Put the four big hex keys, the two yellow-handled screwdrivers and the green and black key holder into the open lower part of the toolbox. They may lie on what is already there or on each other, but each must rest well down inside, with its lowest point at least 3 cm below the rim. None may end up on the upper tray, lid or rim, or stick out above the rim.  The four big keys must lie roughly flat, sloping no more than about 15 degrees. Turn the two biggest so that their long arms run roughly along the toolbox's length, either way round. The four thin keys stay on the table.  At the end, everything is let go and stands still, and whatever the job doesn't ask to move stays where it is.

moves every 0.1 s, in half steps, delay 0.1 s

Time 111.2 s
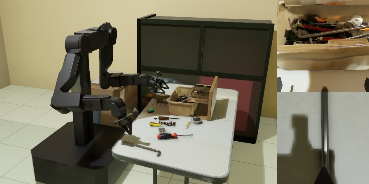C520 R495688605543587477453500412000e397649626 L554681755587538469466500406099e444675805

R503492497
R500494496
R499496496
hold
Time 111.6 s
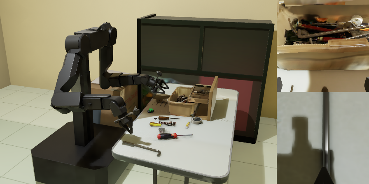C520 R495687604544587476453499412000e397648625 L554681755587538469466500406099e444675805

hold
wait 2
R502516499500500500519
R505532496500500500519
R501550497503500501531
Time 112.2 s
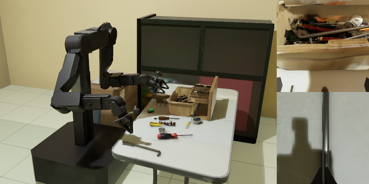C520 R496686604546585476455499411016e397648626 L554681755587538469466500406099e444675805

R497566493504504505518
R489582494505506509513
R489580500506504510505
R487572501506504510500
